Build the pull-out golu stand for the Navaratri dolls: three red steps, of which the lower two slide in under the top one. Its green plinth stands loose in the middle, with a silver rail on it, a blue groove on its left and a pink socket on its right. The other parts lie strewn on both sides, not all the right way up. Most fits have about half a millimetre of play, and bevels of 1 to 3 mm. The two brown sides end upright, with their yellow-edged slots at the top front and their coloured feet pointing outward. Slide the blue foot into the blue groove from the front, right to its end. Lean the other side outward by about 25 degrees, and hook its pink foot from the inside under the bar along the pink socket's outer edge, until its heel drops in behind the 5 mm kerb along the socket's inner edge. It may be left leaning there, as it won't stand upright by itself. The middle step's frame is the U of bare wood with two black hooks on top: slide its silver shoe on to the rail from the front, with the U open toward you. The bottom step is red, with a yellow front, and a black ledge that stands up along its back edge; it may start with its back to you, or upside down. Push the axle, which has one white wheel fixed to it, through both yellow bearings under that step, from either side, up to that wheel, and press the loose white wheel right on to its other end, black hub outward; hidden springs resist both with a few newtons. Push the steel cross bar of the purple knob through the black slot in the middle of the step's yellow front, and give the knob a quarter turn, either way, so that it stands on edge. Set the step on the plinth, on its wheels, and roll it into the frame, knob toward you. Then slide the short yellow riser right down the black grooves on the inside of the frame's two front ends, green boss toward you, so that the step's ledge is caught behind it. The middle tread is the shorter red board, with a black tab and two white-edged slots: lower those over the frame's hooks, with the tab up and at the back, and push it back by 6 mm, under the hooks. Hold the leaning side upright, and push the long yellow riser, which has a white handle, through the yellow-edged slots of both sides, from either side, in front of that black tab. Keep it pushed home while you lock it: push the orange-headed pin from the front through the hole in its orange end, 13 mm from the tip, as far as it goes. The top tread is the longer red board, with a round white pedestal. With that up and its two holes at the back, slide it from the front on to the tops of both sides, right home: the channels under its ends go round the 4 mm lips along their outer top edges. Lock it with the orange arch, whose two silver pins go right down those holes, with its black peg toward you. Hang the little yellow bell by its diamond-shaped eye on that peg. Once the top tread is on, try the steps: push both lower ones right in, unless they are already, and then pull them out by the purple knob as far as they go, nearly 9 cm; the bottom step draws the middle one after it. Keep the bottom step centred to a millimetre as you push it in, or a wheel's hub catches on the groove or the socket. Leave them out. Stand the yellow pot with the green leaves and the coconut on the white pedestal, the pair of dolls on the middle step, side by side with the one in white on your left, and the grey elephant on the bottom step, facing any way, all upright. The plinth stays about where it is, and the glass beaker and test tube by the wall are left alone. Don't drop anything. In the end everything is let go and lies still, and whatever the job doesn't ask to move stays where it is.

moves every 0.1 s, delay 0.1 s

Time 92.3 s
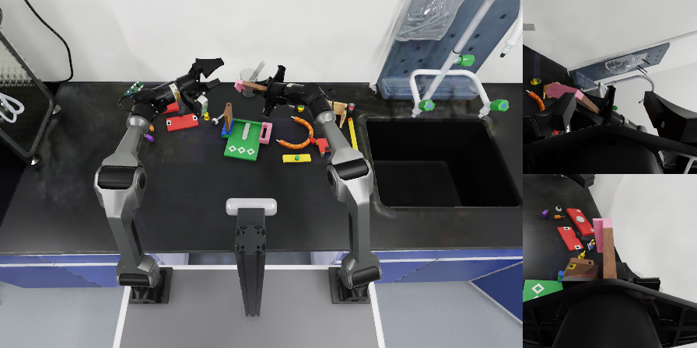C561 R502694438430547554529449581013 L476670430582503557519404479086

R499531499511490476490 L500497500
R500529499511490476490 L500497500
R501529500511490476490
R502527500511489476490
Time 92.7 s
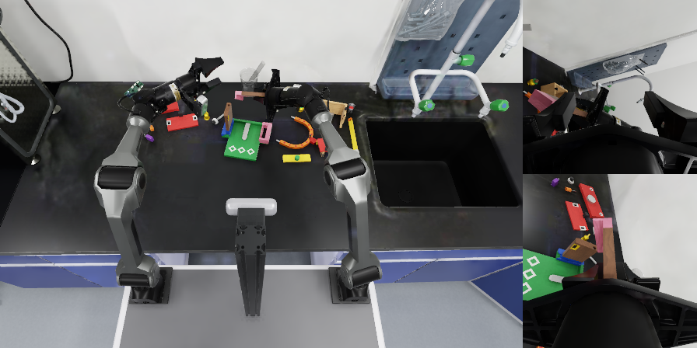C561 R502701437436555553508436577013 L476669430582503558518404478086

R502527501512489476490
R503526501512489476490
R504525502512489476490
R504525502512489476490
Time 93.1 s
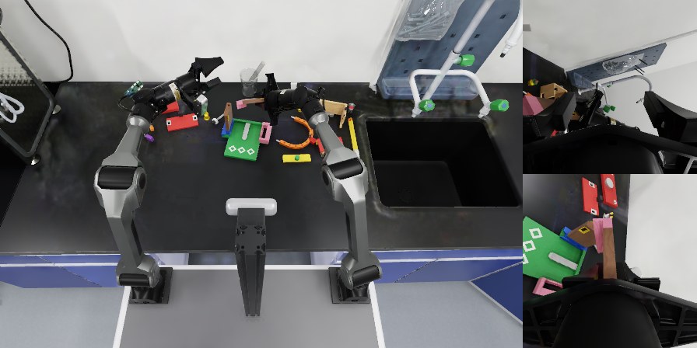C561 R503706437442562552486429569013 L476669430582502558518404478086

R505524503512489475490
R506523503512489475490
R507522504511489475490
R508522505511489475490
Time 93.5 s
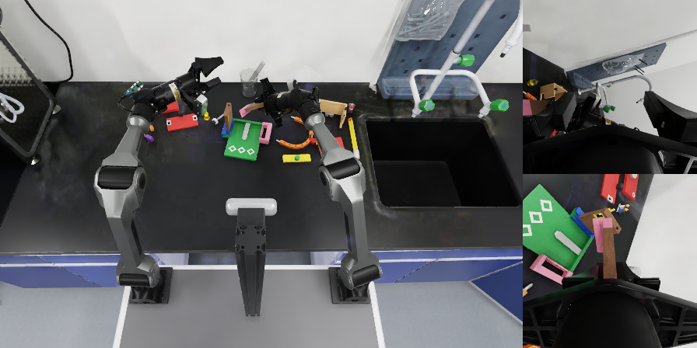C561 R504711436449568553463428558013 L476669430582502558518404478086

R508521505511488475490
R508521505512488475490
R508521506512488475490
R509521507512488474490
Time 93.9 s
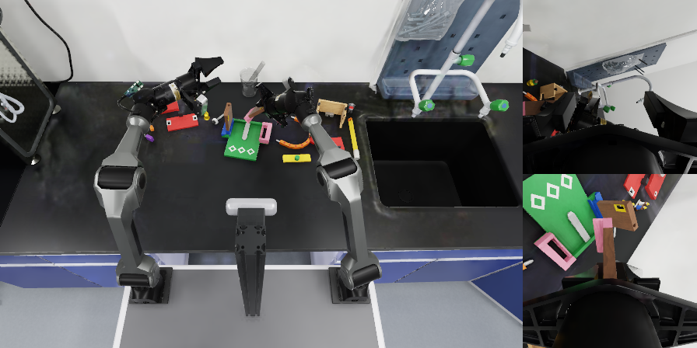C561 R506716437457573553441433545013 L476669430582502558518404478086

R510523508511488474490
R509523510512488475490
R509522511512488475490
R508523510510489478490
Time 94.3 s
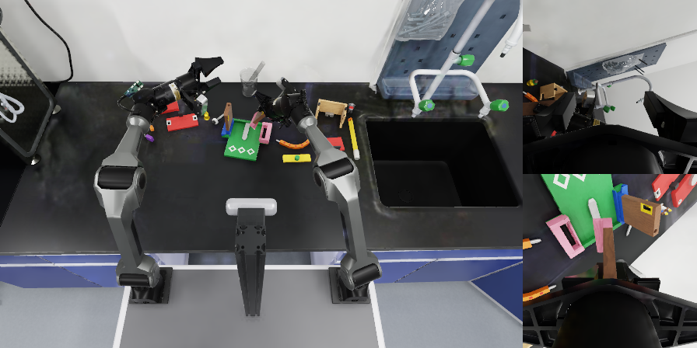C561 R508722437465577554425443534013 L476669430582502558518404478086

R508524509508490480490
R506518508507493485490
R505516507506495489490
R503515507505496491490
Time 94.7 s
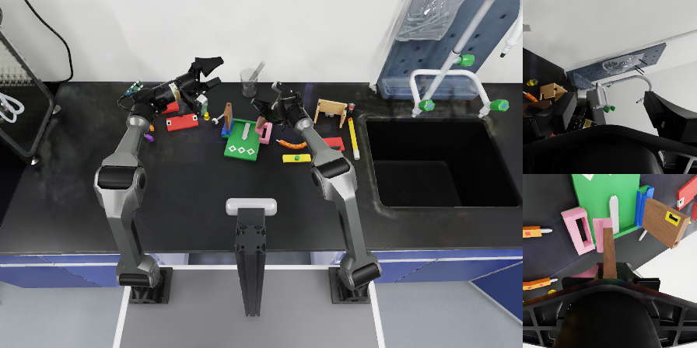C561 R510728438471579553416452525013 L476669430582502558518404478086

R503517506505497491490
R503517505504497491490
R503516505504497492490
R503515505504497493490
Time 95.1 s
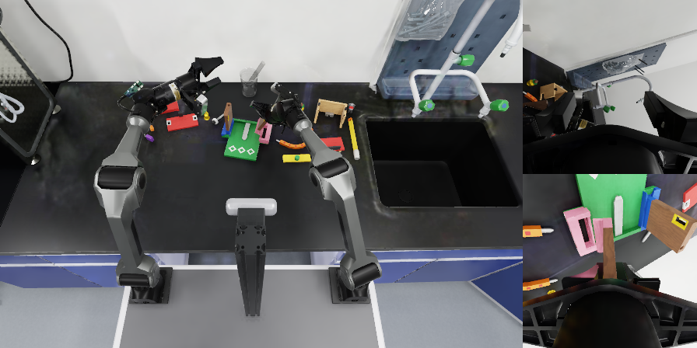C561 R510731438472580554414454524013 L476669430582502558518404478086

R504515505505498494490
R503516504504498494490
R503513504504498494490
R503508504504497494490
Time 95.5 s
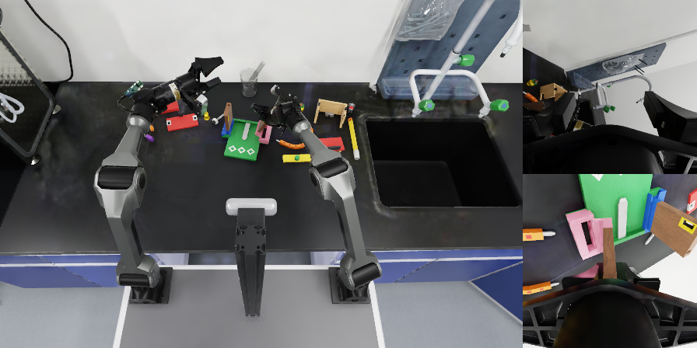C561 R510734438473580554414455524013 L476669430582502558518404478086

R503507504504497494490
R503506503504497494490
R503507503504498494490
R503507504504498494490
